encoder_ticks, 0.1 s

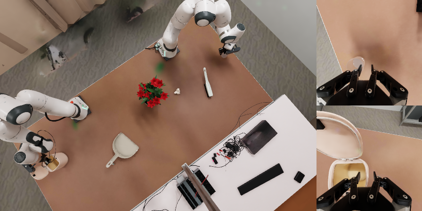R joints -43 -6 -23 -160 -24 168 34, 205 -917 116, 6 -26 -96, -97 -23 0, 50. L joints 28 15 20 -137 -21 151 86, 331 909 64, 9 -4 -100, -33 -95 1, 37. Camera 542 -7 1472, -11 8 -99, 58 81 0
1560,1984,1792,229,1780,3960,2432,50,2367,2219,2275,494,1809,3766,3027,37

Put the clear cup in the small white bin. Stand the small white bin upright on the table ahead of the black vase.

1560,1984,1792,229,1780,3960,2432,50,2387,2249,2256,515,1773,3777,3059,38
